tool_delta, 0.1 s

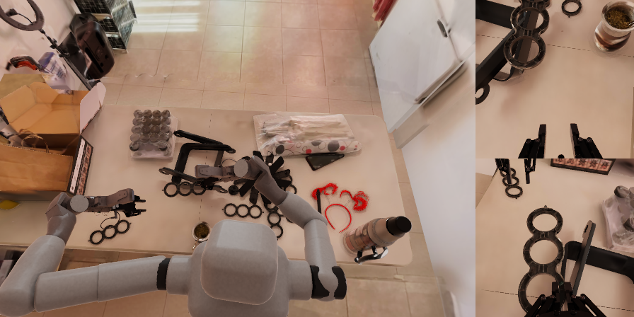R -169 1075 395, -77 63 3, -7 -14 99, 8. L -396 1086 295, 61 78 17, 18 8 -98, 31. Camera 1242, 0 91 42, 100 0 0

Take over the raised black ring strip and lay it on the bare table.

R500500500500500500492 L563476519498507511501
